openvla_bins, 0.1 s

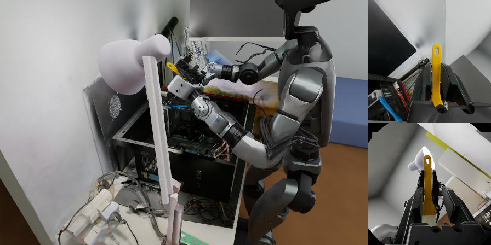R -6 -146 787, -44 12 -89, -64 66 40, 30. L -23 -161 764, -51 -75 43, 65 -66 -38, 13. Camera 679, 0 -82 -57

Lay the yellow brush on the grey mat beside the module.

128 128 128 128 127 128 101 128 128 128 128 128 128 0
